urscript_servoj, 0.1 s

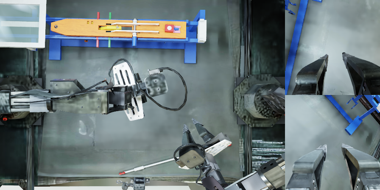R joints 41 0 20 -48 93 88, -69 -158 204, 74 27 -61, 60 -69 42, 26. L joints 1 8 -3 12 60 -19, 45 -9 201, 18 -40 -90, -96 -29 -6, 26. Camera 10 -13 839, 2 0 -100, 0 -100 0
servoj([0.7188, 0.0055, 0.3502, -0.8339, 1.6281, 1.5376]) # right
rq_move(146) # right
servoj([0.0153, 0.1420, -0.0524, 0.2096, 1.0417, -0.3388]) # left
rq_move(145) # left

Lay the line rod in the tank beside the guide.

servoj([0.7679, -0.0300, 0.2982, -0.7884, 1.6073, 1.4375]) # right
rq_move(148) # right
servoj([-0.1027, 0.1503, 0.0210, 0.3305, 0.9949, -0.5239]) # left
rq_move(148) # left
